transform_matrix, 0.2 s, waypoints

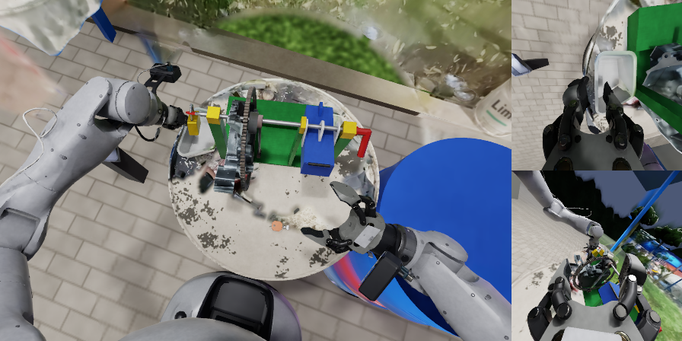R 336 -83 309, 8 96 27, 80 -23 55, 90. L 516 285 85, 34 -17 -92, 2 -98 18, 23. Camera 233 -4 805, 27 8 -96, 28 -96 0
right matrix: -0.592 0.801 0.085 0.336 -0.170 -0.227 0.959 -0.083 0.788 0.554 0.271 0.309; gripper: 0.090
left matrix: 0.939 0.017 0.343 0.516 0.079 -0.983 -0.168 0.285 0.334 0.185 -0.924 0.085; gripper: 0.023

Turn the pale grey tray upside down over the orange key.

right matrix: -0.593 0.801 0.086 0.336 -0.166 -0.226 0.960 -0.083 0.788 0.555 0.267 0.308
left matrix: 0.938 0.014 0.347 0.518 0.076 -0.983 -0.165 0.284 0.339 0.181 -0.923 0.080; gripper: 0.024
